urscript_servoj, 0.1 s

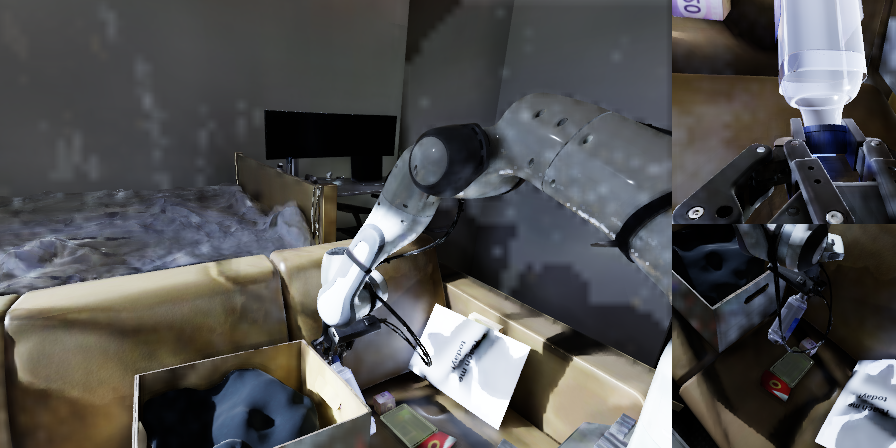R joints -2 65 5 -92 -14 160 16, 642 39 -173, 4 0 -100, 4 100 0, 33. Camera -3 459 470, 80 -52 -29, -54 -84 2
servoj([-0.0416, 1.1362, 0.0942, -1.6107, -0.2423, 2.7913, 0.2812])
rq_move(161)

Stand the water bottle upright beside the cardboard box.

servoj([-0.0344, 1.0368, 0.0840, -1.7568, -0.2495, 2.8466, 0.2949])
rq_move(198)
